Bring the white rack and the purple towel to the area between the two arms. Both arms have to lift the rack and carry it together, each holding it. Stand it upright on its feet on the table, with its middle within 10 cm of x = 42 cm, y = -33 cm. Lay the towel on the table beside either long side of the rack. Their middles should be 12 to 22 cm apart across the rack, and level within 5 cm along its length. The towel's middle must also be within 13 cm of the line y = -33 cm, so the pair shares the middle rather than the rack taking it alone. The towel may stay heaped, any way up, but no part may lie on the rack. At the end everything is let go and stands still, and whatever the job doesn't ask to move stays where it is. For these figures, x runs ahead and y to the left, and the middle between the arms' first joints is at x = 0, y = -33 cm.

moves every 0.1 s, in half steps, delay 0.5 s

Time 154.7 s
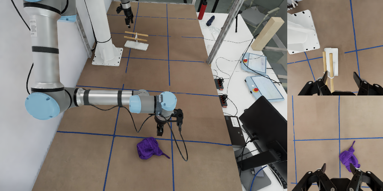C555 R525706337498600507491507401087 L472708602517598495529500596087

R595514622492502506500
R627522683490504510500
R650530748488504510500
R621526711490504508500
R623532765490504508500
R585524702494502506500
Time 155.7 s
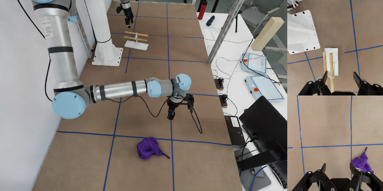C555 R545709368494600502488501401087 L472708602517598495529500596087

R532528823494504504500
R519522754496504504500
R497522840496506504500
R491516766
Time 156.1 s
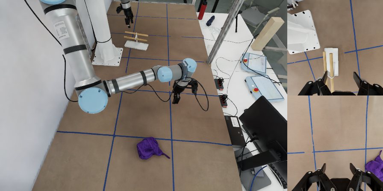C555 R555712396491600499487498401087 L472708602517598495529500596087

R487510700
R463506771
R465504713
R430496814500506502500
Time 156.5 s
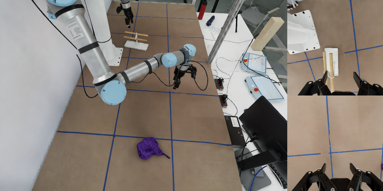C555 R559716430489599497485496401087 L472708602517598495529500596087

R438496752
R398484825502508504500
R414484752502506502500
R376470807504508504500
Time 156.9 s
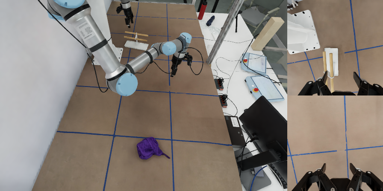C555 R557717460488599497484495401087 L472708602517598495529500596087

R398474735504506502500
R363456778506508504500
R391464709504506502500
R360448740506508504500
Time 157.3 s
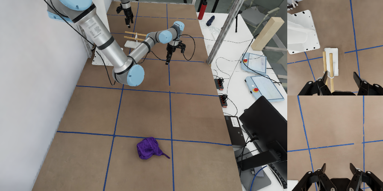C555 R548716495487599497481495402087 L472708602517598495529500596087

R391458679504506504500
R369446699506506504500
R361438698506508504500
R361436688506508504500
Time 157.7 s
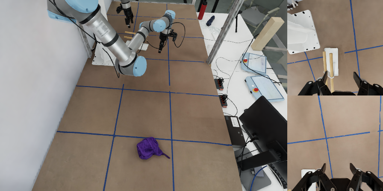C555 R535712526486599499479496402087 L472708602517598495529500596087

R384444651504506504500
R419458602504504504500
R450474561
R473486533
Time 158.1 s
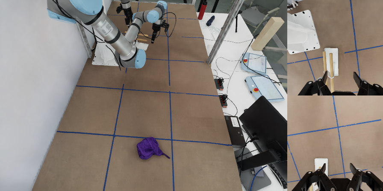C555 R520707550485599502476498403087 L472708602517598495529500596087

R486492516
R492496508
R496498504
hold
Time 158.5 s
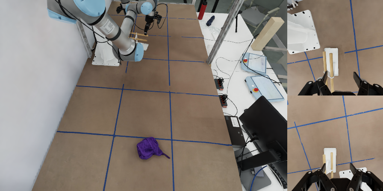C555 R507701566483599504473500404087 L472708602517598495529500596087

hold
hold
hold
R502510506500500500494 L496504496500500500493
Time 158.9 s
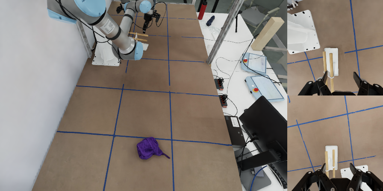C555 R505700569483598505473500404087 L472708602517598495529500596087

R502518514500500500494 L492508492500500500493
R501526522500500500494 L488514488500498500493
R499532530 L486518486
R499534534 L486520484
R499536534 L486520484
R499536534 L486520484
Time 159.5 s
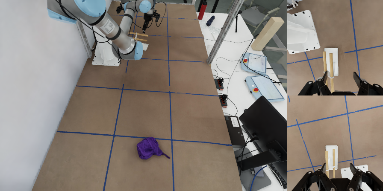C555 R505700569483598505473500404087 L472708602517598495529500596087

R499532532 L486518486
R499532532500500498493 L486518486502498500494
R499532532500500498493 L486518486502498500494
R501534534500500498493 L486518486502498500494
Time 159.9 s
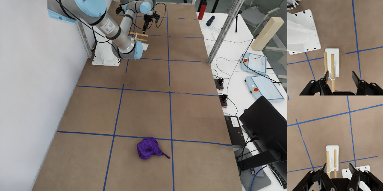C555 R505704572483598505473500404081 L470710600517598495528500596080

R501534534 L484520486
R501536534 L484520484
R499536536 L484520484
R499536536 L484520484500498500500
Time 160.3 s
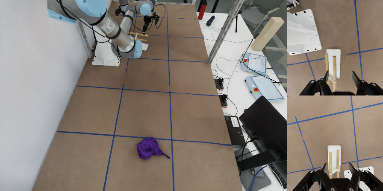C555 R505708576483598505473500404081 L469712599517598495528500596080

R499532532 L486518486
R499536524500500500478 L490526490500498500478
R500538516500500500478 L494534494500498500478
R500534510500500500478 L496532496500500500478
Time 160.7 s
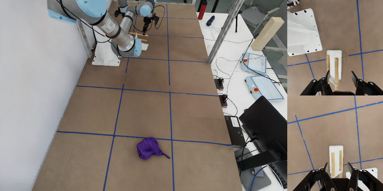C555 R505712580483599504473500404074 L467714597517598495527500596074

R500536506 L498536498
R500536504500500500482 L498536498500500500478
R500532502500500500485 L498532500500500500485
R500528500500500500485 L498528500500500500485
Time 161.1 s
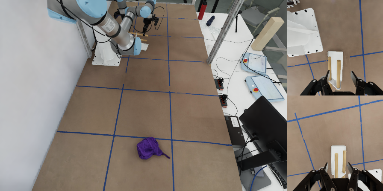C555 R505717583483599504473500404074 L465717595517598496527500596074

R500520500500500500479 L498520502500500500479
R500512498500500500489 L500512502500500500487
R500508498500500500462 L500506502500500500461
R500506496500500500463 L500504502500500500463
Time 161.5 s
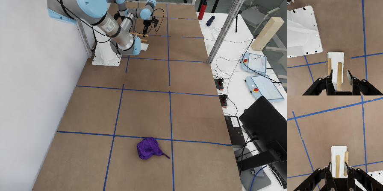C555 R505721584483599504473500404052 L465721595517598495526500596052

R500504496500500500468 L500502502500500500466
R500504496500500500469 L500502502500500500468
R500502498500500500484 L500502502500500500480
R500502498500500500484 L500500502500500500483
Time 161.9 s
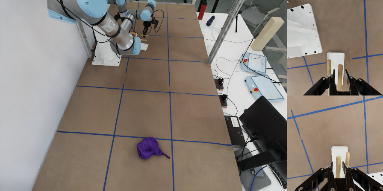C555 R505723584483599505473500404032 L465723595517598495526500596033

R500502498500500500484 L500500502502500500483
L500500502502500500483
hold
hold
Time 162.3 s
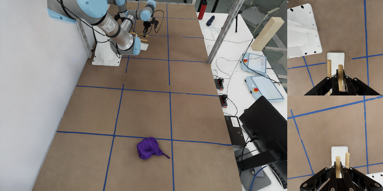C555 R505723584483599505473500404017 L465723595517598495526500596017

hold
hold
R500494498 L500492500
R500486498 L500484500
R500474498 L500472500
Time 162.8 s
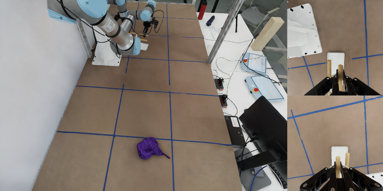C555 R505723584483599505473500404017 L465723595517598495526500596017

R500464498 L500462498
R500456498 L500454496
R502448500 L500450496
R502444502 L500448496
R502444502 L500446496
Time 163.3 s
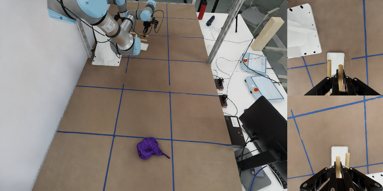C555 R505722584483598505473500404017 L465722595517598496526499596017

R502442502 L500446496
R502450502 L500454496
R502462502 L500466496
R502474502 L500478496
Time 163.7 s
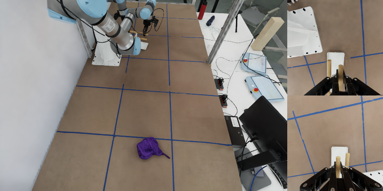C555 R505718584483598504473500404017 L465717595517598496526499596017

R502482502 L500486496
R502488502 L500492496
R502490502 L500494496
R502494502
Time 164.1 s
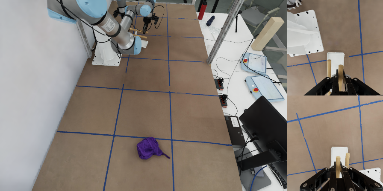C555 R505712584483598504473500404017 L465712595517598496526499596017

R502496504
hold
hold
hold
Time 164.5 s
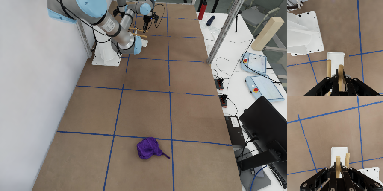C555 R505711584483598504473500404017 L465710595517598496526499596017

hold
R500504498
R500504498
R500504498
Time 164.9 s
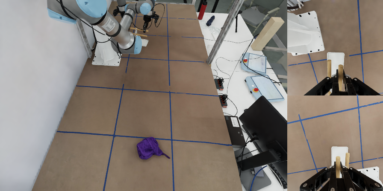C555 R505710584483599505473500404017 L465710595517598496526499596017

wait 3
R504502486498506500490 L508500498500506500490
R507502476498510500490 L514500496500510500490
R511502464500516500490 L520500491500516500490
R515500456500520500490 L526500487500520500490
R517500452500522500490 L530500485500520500490
R517500456500520500490 L528500487500520500490
R517500454500520500490 L530500487500520500490
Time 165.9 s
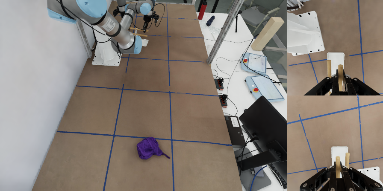C555 R505710584483598505472500404017 L465710595517598496528500596017

R515498454500522500490 L530498485500520500490
R515498452500522500490 L532498485500522500490
R517498452500522500490 L532498485500522500490
R517500452500524500490 L534500483500522500490
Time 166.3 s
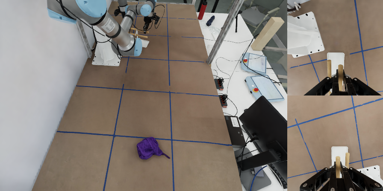C555 R507710579484599506465500406017 L468710593516599494535500594017

R515500456500520500490 L530500485500520500490
R513500456500522500490 L530500485500520498490
R513500454500522500490 L532500483500522498490
R513498452500522500490 L534498483500522498490
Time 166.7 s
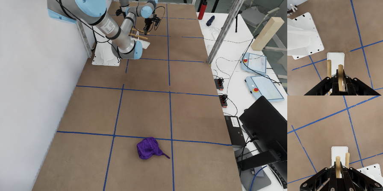C555 R509710574485599508457500410017 L471710591515599493543500590017

R515498452500524500490 L534498481500524500490
R515498450500524500490 L536498481500524500490
R513500458500520500490 L532498483500520500490
R513500458500520500490 L532498483500520500490
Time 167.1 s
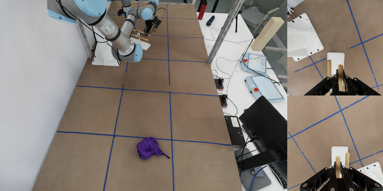C555 R510710569485599509449500414017 L474710590515599491551500586017

R511498456500520500490 L532498481500520500490
R511498454500522500490 L534498481500522500490
R511498452500524500490 L535498479500524500490
R513498450500524500490 L537498479500524500490
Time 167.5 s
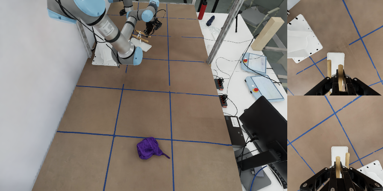C555 R512710563486599510440500420017 L478710587514599490560500580017

R511498458500520500490 L532500483500520498490
R511498458500520500490 L532500481500520498490
R509498458500522500490 L534500481500520498490
R511500454500524500490 L535500479500522500490
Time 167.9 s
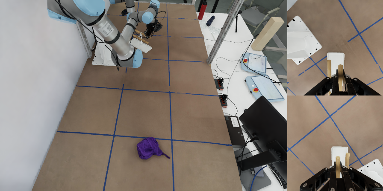C555 R513710558487599511434500425017 L482710585513599489566500575017

R511500452500524500490 L537498477500524500490
R511498450500526500490 L539498477500524500490
R509498462500520500490 L532498481500518500490
R509498460500520500490 L534498481500520500490
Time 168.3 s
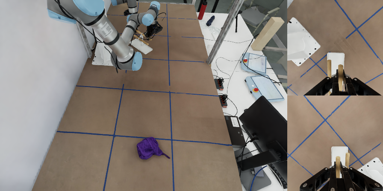C555 R514710553488599512427500431017 L485710583512599488573500568017

R509498460500520500490 L533498479500520500490
R509498456500522500490 L537498477500522500490
R509498452500524500490 L539498475500524500490
R509498452500524500490 L539498475500524500490
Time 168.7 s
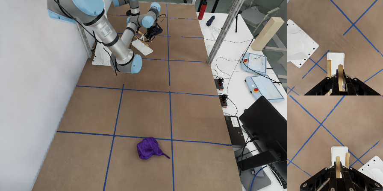C555 R515710548489599514421500439017 L490710580510599486579500561017

R507498452500526500490 L541500473500524500490
R507498452500526500490 L541500473500524500490
R507500452500526500490 L543500473500526498490
R507498452500526500490 L543498473500526498490
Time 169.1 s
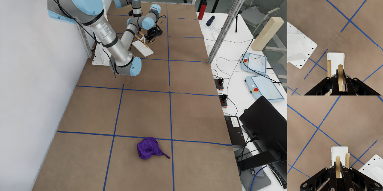C555 R516710543491598514416500446017 L493710578509599486584500554017

R507498452500526500490 L543498473500526498490
R505498462500520500490 L533498479500520500490
R505498464500520500490 L533498477500518500490
R505500464500520500490 L533498477500518500490
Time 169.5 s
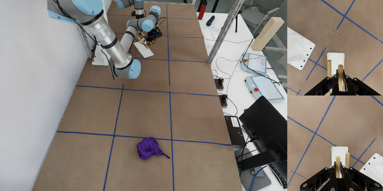C555 R517710537492598515411500455017 L498710574507599485589500545017

R505500460500522500490 L537498475500520500490
R507500458500524500490 L539498473500522500490
R507498456500524500490 L541498471500524500490
R505498464500520500490 L535498477500520500490
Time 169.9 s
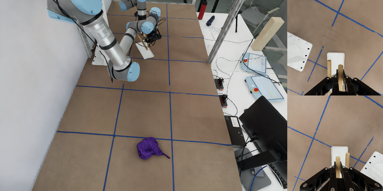C555 R517710533494598516407500464017 L502710571506598484594500535017

R505500464500520500490 L533500475500520498490
R505502464500520500490 L533502475500520498490
R505504464500522500490 L535504473500520498490
R505504462500522500490 L539504471500522500490
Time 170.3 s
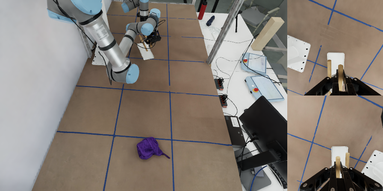C555 R518710528495598517404500473017 L506710568504598483596501527017

R505504460498524498490 L539504469500522500490
R505504464498520498490 L535504473500520500490
R503508466498520498490 L533508473500518500490
R503512468500520500490 L533512475500518500490
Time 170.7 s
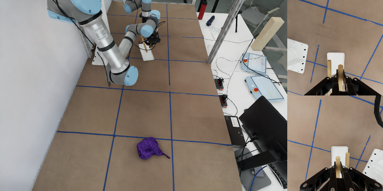C555 R518711524496598517402500481017 L510710565503598483598500518017

R503516468500520500490 L533516473502518500490
R503520468500520500490 L535518473502520500490
R503522466500520500490 L535520473502520498490
R503522468500520500490 L535520473500520498490
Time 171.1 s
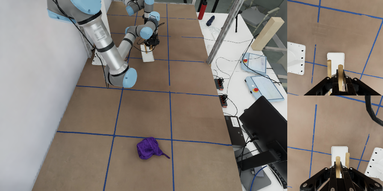C555 R519711520498598517400500490017 L514711561501598482600500509017

R503526472500518500490 L531526477500516498490
R503532476500514500490 L527532479500514500490
R501538478500512500490 L524538483500512500490
R502536484500510500490 L518536488500508500490
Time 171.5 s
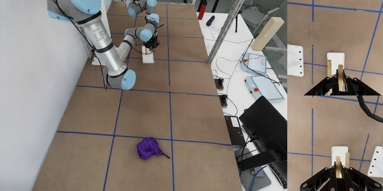C555 R519713517500598517400500498017 L518713558500598483600501501017

R500536488500506500490 L512534494
R500532492 L508530498
R498528494 L506524500
R498524494 L504520500
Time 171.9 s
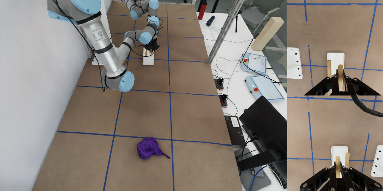C555 R519716514501598518400500505017 L521717555499598482600500494017

R498518496 L504514502
R498514496 L502510502
R498510496498500500527 L502506504502500500527
R498506494498500500527 L502504504502500500527
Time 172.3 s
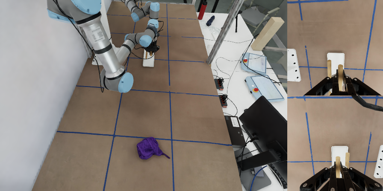C555 R520720513501598518400500508017 L522721554498598482600500492017

R498504494498500500536 L502502506502500500536
R498502492498500500536 L502500506502500500536
R496488492498500500540 L502486506500500498540
R496476492500500500529 L502474508500500498533
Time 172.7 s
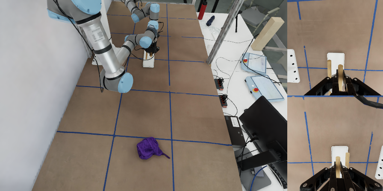C555 R520722513502598518400500508017 L522722554498598482600500492017

R498464492500500500518 L502462510500500498520
R498456490500500500517 L504454512500500500518
R500452490500500500505 L504452512500498500511
R500450490 L504450512
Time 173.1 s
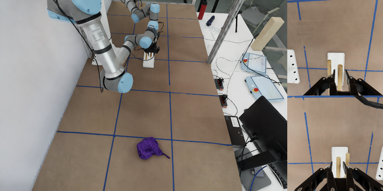C555 R520722512502598517400500508051 L522722554498599483600501492049

R500450490 L504452512
R500454482500500500517 L505456520500500500518
R499458476500500500518 L505462528500500500517
R497464470500500500518 L507466534500500498517
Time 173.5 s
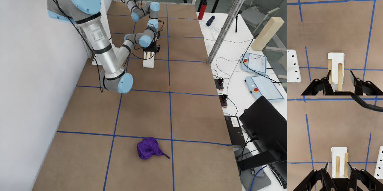C555 R519718511502599517400500508070 L522718555498598483600500491069

R497468462500500500517 L507468540500500498517
R497470460 L507470542500500498507
R497470458 L507470544
R497470458 L507470544
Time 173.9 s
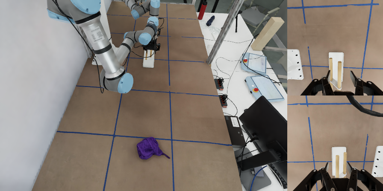C555 R519713509502599517400500508070 L522713557498598482600501492070

R497470458 L505470544
R497476468 L505476534
R497484478 L505484524
R500490486 L504490514
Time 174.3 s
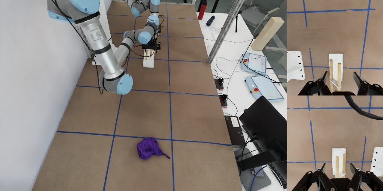C555 R519709505502599517400500508087 L523709561498598482600500491087

R500494492 L504494508
R500496496 L502496504
R500496498 L502496504
L502498502
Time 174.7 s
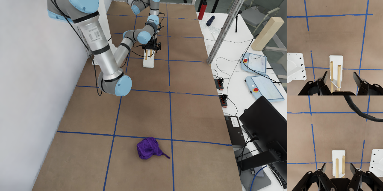C555 R518706501502599517400500508087 L523706565498598482600500491087

hold
hold
hold
hold
